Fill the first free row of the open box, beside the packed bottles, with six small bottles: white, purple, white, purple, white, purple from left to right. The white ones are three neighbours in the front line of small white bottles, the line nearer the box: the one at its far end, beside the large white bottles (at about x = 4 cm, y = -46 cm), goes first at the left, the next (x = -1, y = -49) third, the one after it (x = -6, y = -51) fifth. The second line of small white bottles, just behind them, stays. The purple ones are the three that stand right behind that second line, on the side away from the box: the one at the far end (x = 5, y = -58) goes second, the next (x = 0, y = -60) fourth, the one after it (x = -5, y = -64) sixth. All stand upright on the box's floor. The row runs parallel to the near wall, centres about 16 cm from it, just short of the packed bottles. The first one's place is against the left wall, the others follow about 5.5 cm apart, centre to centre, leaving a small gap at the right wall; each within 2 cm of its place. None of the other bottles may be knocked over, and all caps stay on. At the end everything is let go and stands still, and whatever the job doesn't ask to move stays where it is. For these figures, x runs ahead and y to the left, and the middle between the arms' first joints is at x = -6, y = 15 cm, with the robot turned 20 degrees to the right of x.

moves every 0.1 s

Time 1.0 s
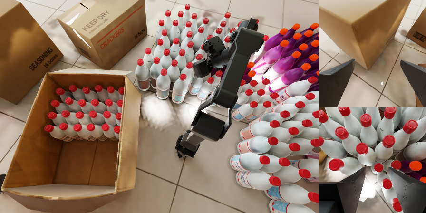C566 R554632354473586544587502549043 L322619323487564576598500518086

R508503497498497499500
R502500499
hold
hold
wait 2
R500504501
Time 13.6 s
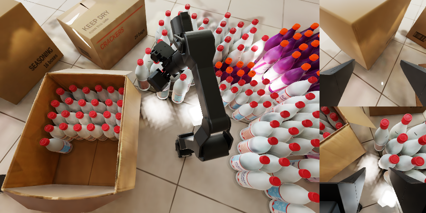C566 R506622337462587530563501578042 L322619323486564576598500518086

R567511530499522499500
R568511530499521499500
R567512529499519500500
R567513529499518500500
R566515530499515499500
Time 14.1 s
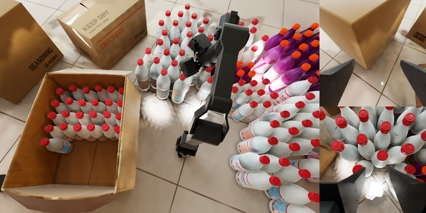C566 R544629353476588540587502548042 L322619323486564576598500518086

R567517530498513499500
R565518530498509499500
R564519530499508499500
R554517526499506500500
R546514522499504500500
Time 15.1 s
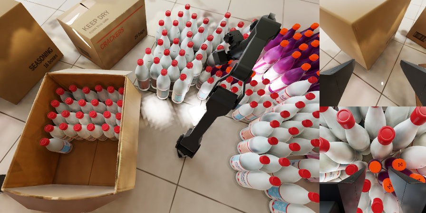C566 R581640371483590541594502535042 L322619323486564576598500518086

hold
R500504500
R499507501500499500500
R498515502500498500500
R496519503500496500500
R497519502
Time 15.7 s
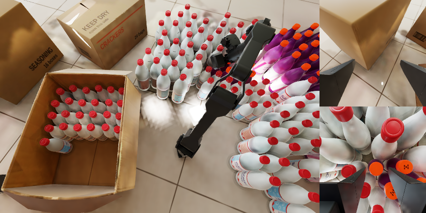C566 R580646372481590540593502538042 L322619323486564576598500518086

R498515502
R499512502
R499509502
R500505501
R500501500
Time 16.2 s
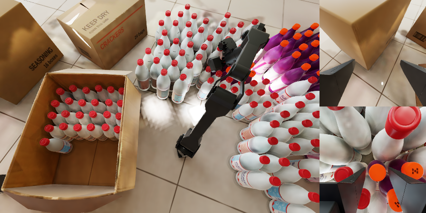C566 R579651373481590540592502539042 L322619323486564576598500518086

R500499499500500500469
R500500499500500500469
R501500499500500500483
R500501500500500500487
R501500500500500500487
R500500500499500500487
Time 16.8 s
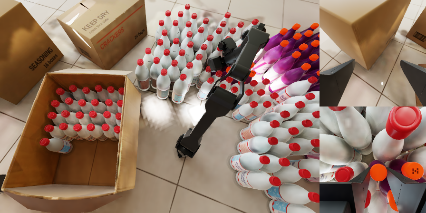C566 R579651372481590540592503539026 L322619323486564576598500518086

hold
hold
hold
hold
R500495498501502500490
R500487498502503500490
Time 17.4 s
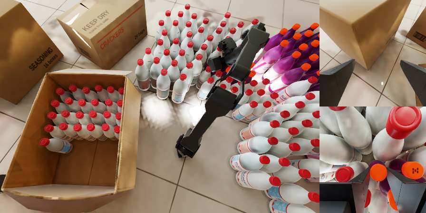C566 R579650372481590540593502538026 L322619323486564576598500518086

R502477496503505501490
R502467495504506501490
R501459494505508502490
R500457494506509502490
R500445491508512501490
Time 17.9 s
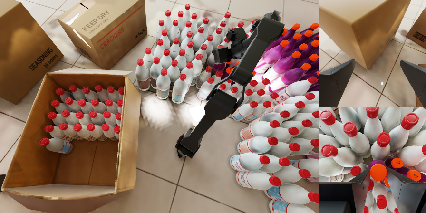C566 R580633370485586549597502525026 L322619323486564576598500518086

R500435488510515501490
R498429483512518501490
R495429479513519501490
R488442478511518500490
R483453477509518500490
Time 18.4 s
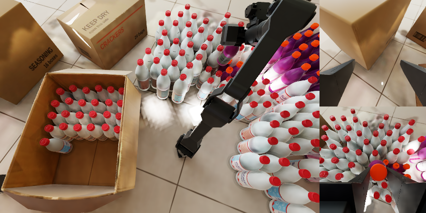C566 R578601360503576565600501494026 L322619323486564576598500518086

R468471477505513500490
R455480477503508499490
R440486478503498499490
R433486480504492500490
R429490482504484500490
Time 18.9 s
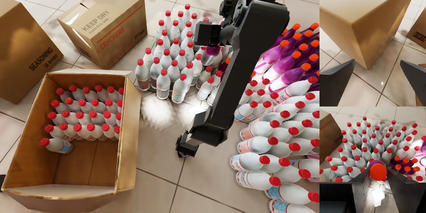C566 R551592350504572569600500494026 L322619323486564576598500518086

R428493483504479500490
R428496483503476500490
R427495482503474500490
R429492479503472501490
R430489476504470501490
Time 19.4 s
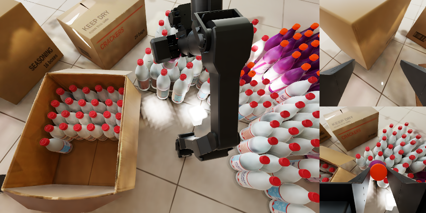C566 R514589341473568568593500537026 L322619323486564576598500518086

R432485470504470502490
R434483466505470503490
R437484462504470503490
R439487459503470503490
R440496455500470501490
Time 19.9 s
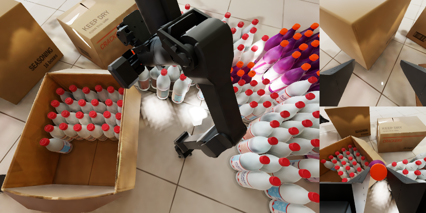C566 R480582323439563548561499579026 L322619323486564576598500518086

R442505453498471498490
R446514452497473494490
R448519451497474493490
R449522451498476492490
R450524451498478491490
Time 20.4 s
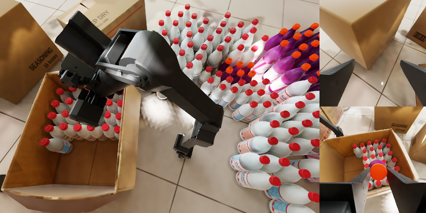C566 R452592297433573513519500598026 L322619323486564576598500518086

R451527451498480491490
R452527453499482492490
R451535460500487491490
R452541467501490491490
R454550478500496491490
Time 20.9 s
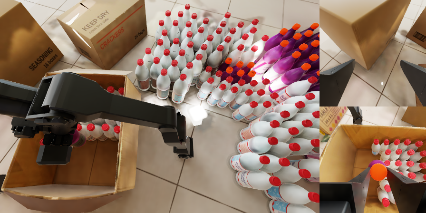C566 R428611277445583497495499600026 L322619323486564576598500518086

R456554486500499491490
R461551493500501493490
R466547496500502495490
R473537498500502496490
R478531499500502497490
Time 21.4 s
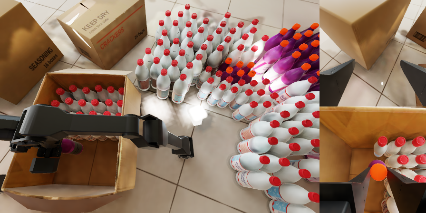C566 R411635274455589499497500600026 L322619323486564576598500518086

R484521499
R488514499500501499490
R494506501
hold
R500498499
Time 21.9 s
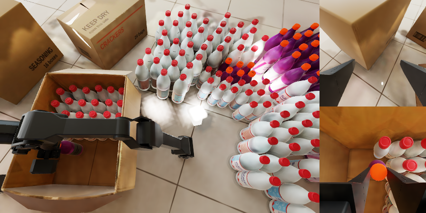C566 R407641273457590499498500600026 L322619323486564576598500518086

R500497499
R500497499
R500498501
hold
hold
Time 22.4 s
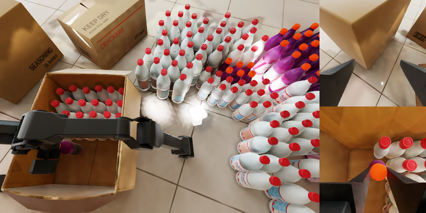C566 R407641273456590499497500600026 L322619323486564576598500518086

hold
hold
R499503500
R499508501
R496514504
R494519508
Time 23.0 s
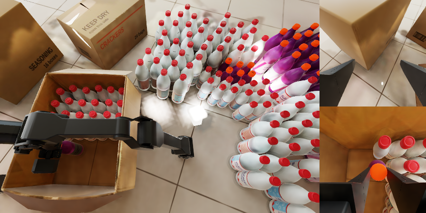C566 R407644274456590500498500600026 L322619323486564576598500518086

R494516508
R494512508
R496508505
R498508503
R499505501
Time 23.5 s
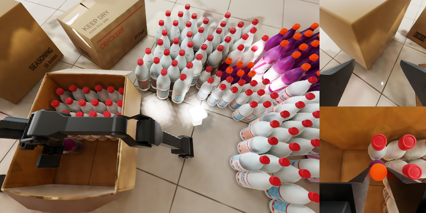C566 R404649278456590500498500600026 L322619323486564576598500518086

R500502500
hold
hold
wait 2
R500501500500501500518
R500500500500501500518
